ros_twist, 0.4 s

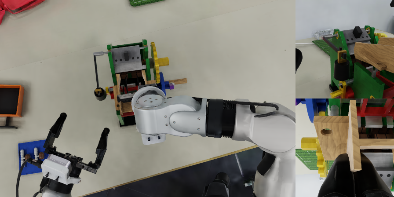R 329 -18 187, 50 -8 -86, 13 99 -1, 3. L 283 130 213, 81 -58 11, -58 -81 -1, 81. Camera 149 32 835, 24 -7 -97, -27 -96 0

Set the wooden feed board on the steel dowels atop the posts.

right_twist: {linear: {x: 0.000, y: 0.000, z: 0.002}, angular: {x: 0.00, y: 0.00, z: 0.00}}
right_gripper: {position: 0.000}
left_twist: {linear: {x: 0.000, y: 0.000, z: 0.000}, angular: {x: 0.00, y: 0.00, z: 0.00}}
left_gripper: {position: 0.082}
